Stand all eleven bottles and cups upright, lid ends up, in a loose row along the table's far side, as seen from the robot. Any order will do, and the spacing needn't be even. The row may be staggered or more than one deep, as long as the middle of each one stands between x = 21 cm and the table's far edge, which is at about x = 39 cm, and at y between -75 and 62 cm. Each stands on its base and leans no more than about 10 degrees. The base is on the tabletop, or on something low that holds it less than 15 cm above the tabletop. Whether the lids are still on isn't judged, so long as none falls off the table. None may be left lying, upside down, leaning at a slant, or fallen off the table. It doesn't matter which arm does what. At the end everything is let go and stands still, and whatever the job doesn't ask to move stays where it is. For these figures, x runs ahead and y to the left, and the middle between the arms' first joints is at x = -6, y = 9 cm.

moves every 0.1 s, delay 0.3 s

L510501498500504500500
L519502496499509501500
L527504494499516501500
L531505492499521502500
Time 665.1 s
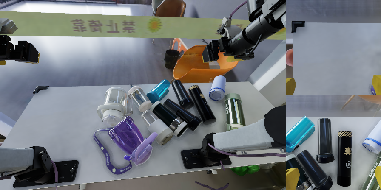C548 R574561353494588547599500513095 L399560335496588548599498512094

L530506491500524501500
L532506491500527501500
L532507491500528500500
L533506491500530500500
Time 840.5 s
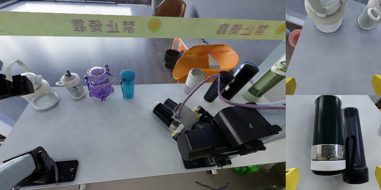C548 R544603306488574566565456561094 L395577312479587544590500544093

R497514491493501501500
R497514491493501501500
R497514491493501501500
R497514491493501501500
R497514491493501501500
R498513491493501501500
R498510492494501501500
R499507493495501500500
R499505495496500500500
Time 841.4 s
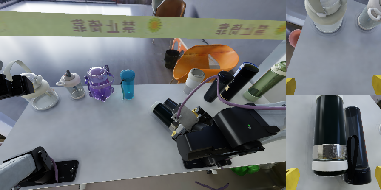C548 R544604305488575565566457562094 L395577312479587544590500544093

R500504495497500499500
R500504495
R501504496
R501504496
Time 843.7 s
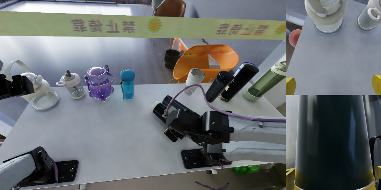C548 R543626318492578562567459561081 L395577312479587544590500544093

R491500499499497504460
R490475501501498505490
R488450501504499507490
R487437508505496500490
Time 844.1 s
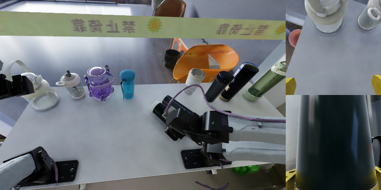C548 R543626318492579561567459562081 L395577312479587544590500544093

R484429517508494496490
R486439524508492490490
R492452526507490483490
R495461528506488480490
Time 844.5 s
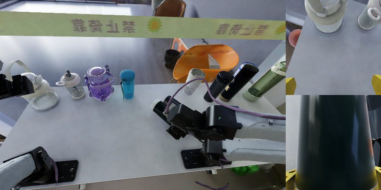C548 R541615318491579560564458565081 L395577312479587544590500544093

R494462530506486479490
R492461533507486481490
R490460535507486481490
R492462538506486481490
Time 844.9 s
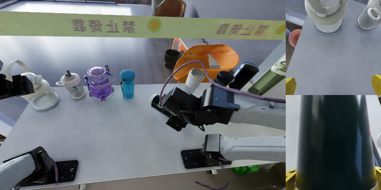C548 R541607324506582557542447573081 L395577312479587544590500544093

R494463540506486480490
R496464543506486479490
R497465544506486478490
R499465545505487478490
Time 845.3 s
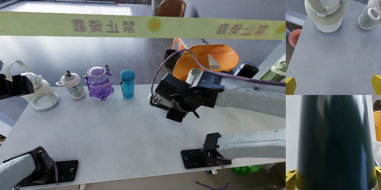C548 R540602332517582554520443580081 L395577312479587544590500544093

R501465547506487477490
R503465547506487477490
R504466547505487476490
R505466547505487475490
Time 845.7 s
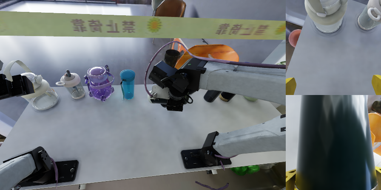C548 R540599341527581552499446584081 L395577312479587544590500544093

R505465547504487475490
R506465545504487475490
R507465544504487474490
R507465542503487474490
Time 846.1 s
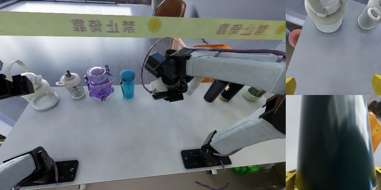C548 R541596353539576552474455585080 L395577312479587544590500544093

R507466542502487473490
R507466541502487473490
R508466539502487473490
R507467530504491479490
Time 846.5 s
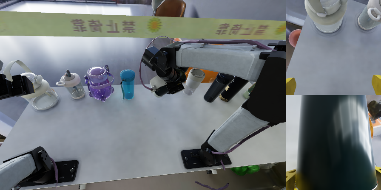C548 R541595362546571553456466583080 L395577312479587544590500544093

R506468529505492481490
R505469528505493482490
R506470528505494482490
R506470525507496485490
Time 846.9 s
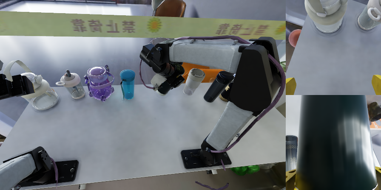C548 R542594369553566554442482579080 L395577312479587544590500544093

R506471522508497487490
R506473520508497488490
R505474520508497489490
R505476521508498489490
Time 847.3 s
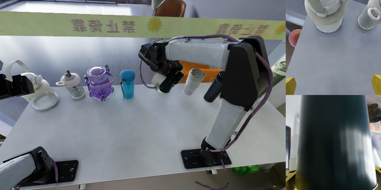C548 R542594373557562554435493576080 L395577312479587544590500543093

R505476522509498489490
R505475521510499491490
R503474521511499493490
R502474521512500494490
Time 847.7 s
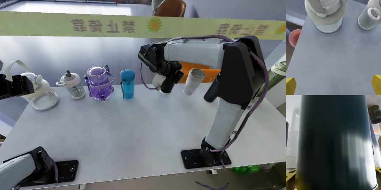C548 R543595373559560554432501573080 L395577312479587544590500543093

R502474521512500495490
R502474521512500495490
R502473521512500496490
R502473521512500496490
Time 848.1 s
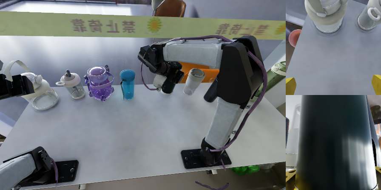C548 R543595374560559554431503573080 L395577312479587544590500543093

R501473521512500496490
R501473521512500496490
R502476527515500495490
R503479534517500495490
R502483536518501494490
R502486538519501495490
R501488537519501496490
R501487537519501498490
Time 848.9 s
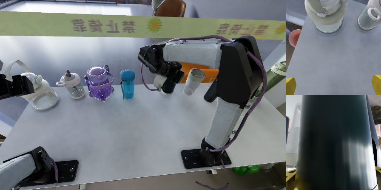C548 R543595374561558554431506572080 L395577312479587544590500543093

R501486534518501499490
R503487528515502499490
R504485525514502498515
R504484525514502498516
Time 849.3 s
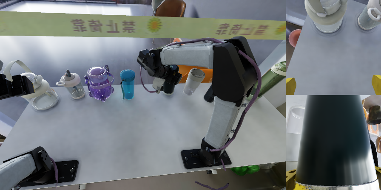C548 R542600377560557556430505571080 L395577312479587544590500543093

R504484525514502498514
R503489517509501498500
R500493511506500498500
R500493511506500498500
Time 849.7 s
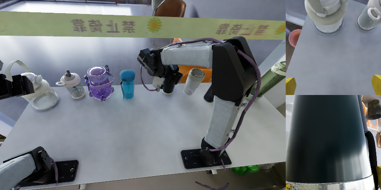C548 R543598380562552559431499572095 L395577312479587544590500543093

R494493505504500499500
R488494500502499500500
R480486492
R472479485
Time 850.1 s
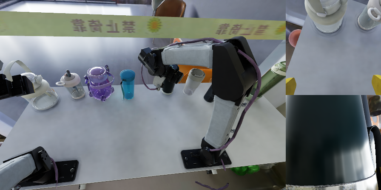C548 R543598380562552559431500573095 L395577312479587544590500543093

R468477475502500506500
R473482466500503511500
R488492472497504508500
R496499472496506513500
